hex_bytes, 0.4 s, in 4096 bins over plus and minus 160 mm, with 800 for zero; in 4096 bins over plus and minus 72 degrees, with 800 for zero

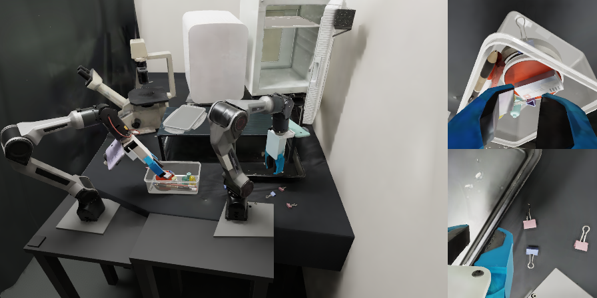R 207 715 868, 10 99 6, 52 0 -85, 32. L -235 714 845, 41 91 11, -47 10 88, 28. Camera 786, 1 58 81, 100 -1 0

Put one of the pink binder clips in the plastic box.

800800800800800800C0C7989FA6087927316F9C83
